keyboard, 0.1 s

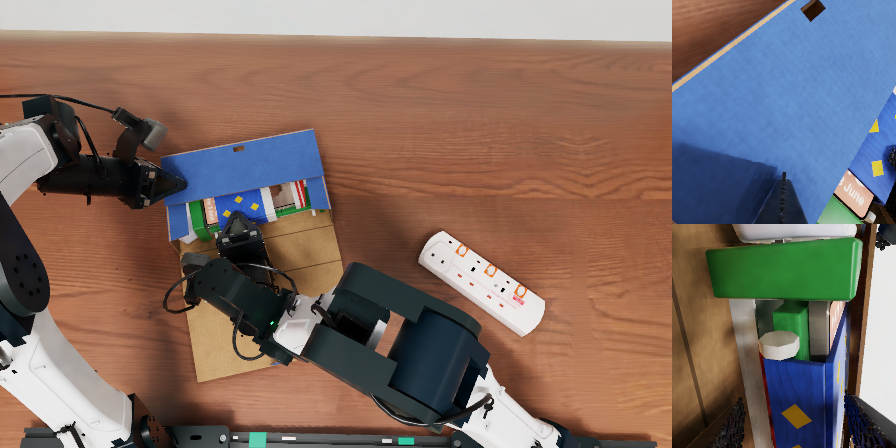R -160 711 292, -27 36 89, -12 -93 34, 51. L -259 672 353, 67 69 27, 69 -45 -57, 0. Camera 750, -1 92 39, 100 1 0

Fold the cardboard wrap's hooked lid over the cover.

R> f1
